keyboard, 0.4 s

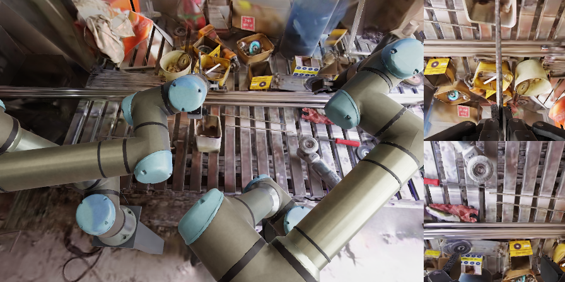R 383 588 510, 3 88 48, -100 0 5, 87. L -29 609 564, 6 68 73, -100 3 5, 7. Camera 1014, 1 87 49, 100 -1 0

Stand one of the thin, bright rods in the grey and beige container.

L> a8 f84 w1 k1 x7
